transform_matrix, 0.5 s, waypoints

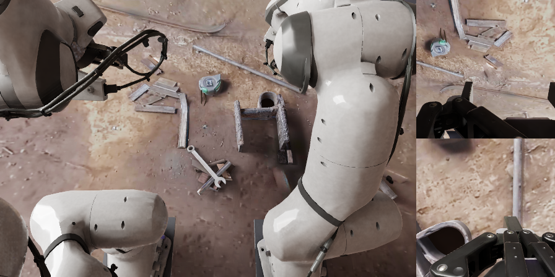R 624 -204 128, 16 33 -93, 89 -45 0, 3. L 343 269 443, 47 -1 -88, 3 100 0, 89. Camera -114 -2 969, 45 3 -89, 3 -100 -2
right matrix: 0.416 0.894 0.165 0.624 0.832 -0.447 0.328 -0.204 0.367 0.001 -0.930 0.128; gripper: 0.003
left matrix: -0.883 0.032 0.469 0.343 0.029 0.999 -0.014 0.269 -0.469 0.002 -0.883 0.443; gripper: 0.089

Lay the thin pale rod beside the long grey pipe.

right matrix: 0.428 0.884 0.186 0.687 0.810 -0.467 0.355 -0.230 0.400 -0.001 -0.916 0.046; gripper: 0.000
